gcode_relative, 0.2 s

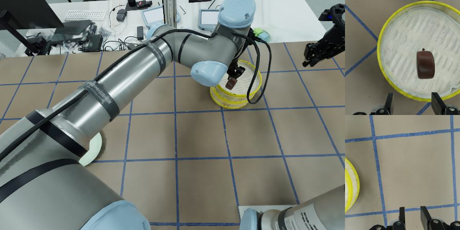R 652 -569 214, -1 -1 -100, -6 -100 1, 26. L 628 -218 202, 24 -21 -95, -66 -75 0, 54. Camera 224 -16 693, 41 3 -91, -2 -100 -5

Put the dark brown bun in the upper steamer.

T1 G91 G1 X0.0 Y0.0 Z0.0 A0.0 B0.0 C0.0 S25.5
T2 G91 G1 X-6.9 Y27.7 Z4.4 A0.0 B0.0 C0.0 S53.9
